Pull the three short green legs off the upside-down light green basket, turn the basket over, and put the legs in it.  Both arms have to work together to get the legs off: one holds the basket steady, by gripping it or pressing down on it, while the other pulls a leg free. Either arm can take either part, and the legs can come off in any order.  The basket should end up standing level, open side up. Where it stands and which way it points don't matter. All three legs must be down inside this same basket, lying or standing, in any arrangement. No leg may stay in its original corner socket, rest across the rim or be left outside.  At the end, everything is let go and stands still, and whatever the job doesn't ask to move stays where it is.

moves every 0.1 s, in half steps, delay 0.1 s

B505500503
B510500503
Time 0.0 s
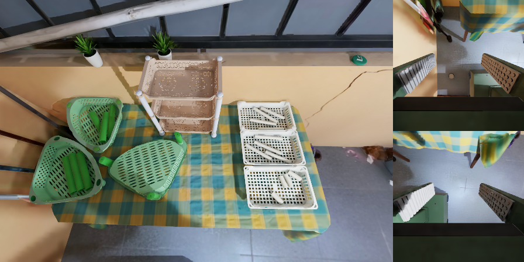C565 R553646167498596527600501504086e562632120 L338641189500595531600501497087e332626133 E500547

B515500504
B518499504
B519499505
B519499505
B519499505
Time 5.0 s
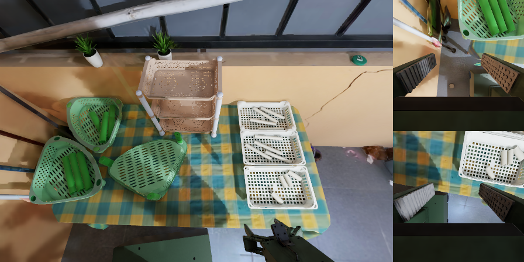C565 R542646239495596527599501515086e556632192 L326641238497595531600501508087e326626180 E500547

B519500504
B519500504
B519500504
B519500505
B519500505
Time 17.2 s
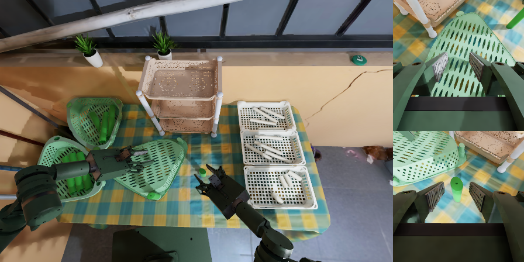C565 R499662282458573554578499562053e600612199 L444662299546582534559500420046e359615212 E500547

R498446500
R498424500
R480432495496502497500
R464446487491506495500
R433466474485508494500
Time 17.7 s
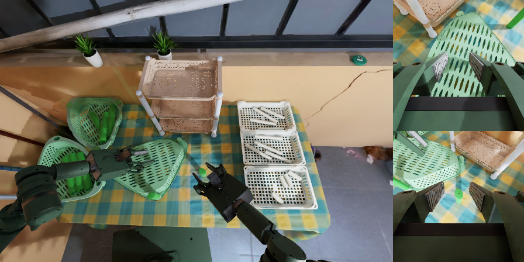C565 R496647280462577552580500560053e590613212 L444662299546582534559500419046e359615213 E500547

R410486467481510489500e338542614
R398490463479510489500e314526603
R393492458477510489500
R399494459478510487500
R399494457478510487500
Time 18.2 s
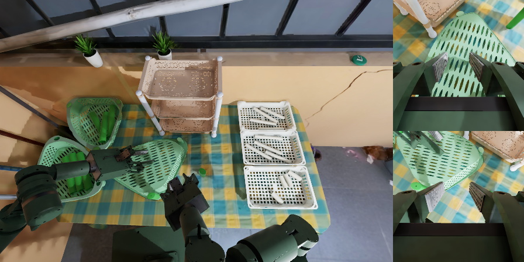C565 R471647269478590537587501550053e550617235 L444662299546582534559500419046e359615212 E500547

R409496461479510489500
R418498464481510489500
R443516474487508492500
R462536484491504495500e462506480
R483548491494502497500e491518478
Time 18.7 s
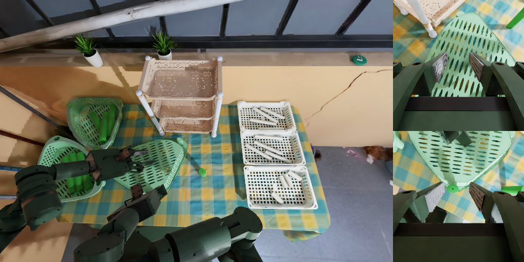C565 R452650261489597523590500543053e523612239 L444662299546582534559500420046e359615212 E500547

R497554495
R504540501
R504526501
R502512500
hold
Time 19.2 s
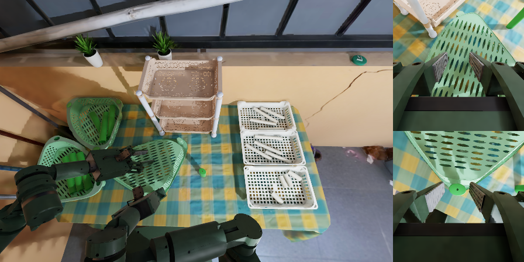C565 R451659260489597522590500543053e524616235 L444662299546582534559500420046e359615212 E500547

hold
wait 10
R500500500500500500495
R500500500500500500495
R500500500500500500490
R500500500500500500490
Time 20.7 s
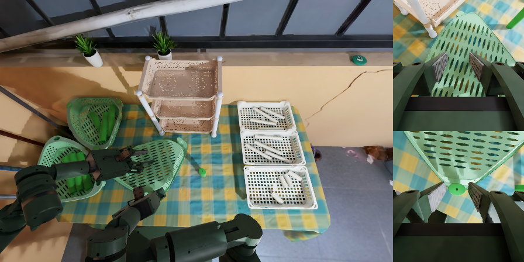C565 R451659260489597522590500543046e524616235 L444662299546582534559500420046e359615212 E500547

R500500500500500500490
R500500500500500500490
R500500500500500500490
R500500500500500500490
R500500500500500500490
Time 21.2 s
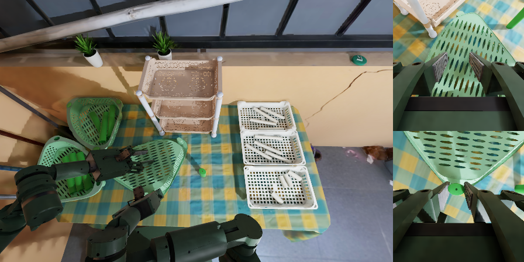C565 R451659260489597522590500543030e524616235 L444662299546582534559500420046e359615212 E500547

R500500500500500500495
R500500500500500500495
R500488500500500500495
R500476500500500500505
R500468500 L498504498
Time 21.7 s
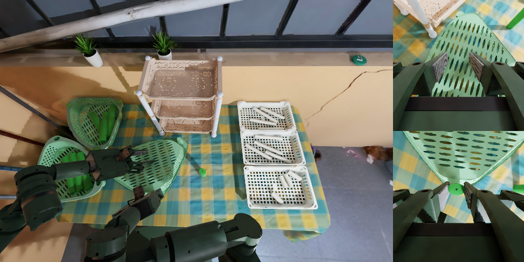C565 R452657261490597523591500542029e524615236 L444662299546582534559500420046e359615212 E500547

R502464500
R530478502
R556494504
R588500509
R609500512
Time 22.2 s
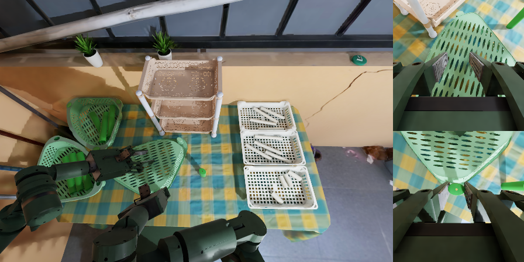C565 R464652262489597523590500543029e530616237 L444662299546582534559500420046e359614213 E500547

R604502511 L498488500
R594502510 L498476500
R566522507e559522472 L498448500
R540542506e549524467 L496424499
R520546499 L475436503498490502500e493478521
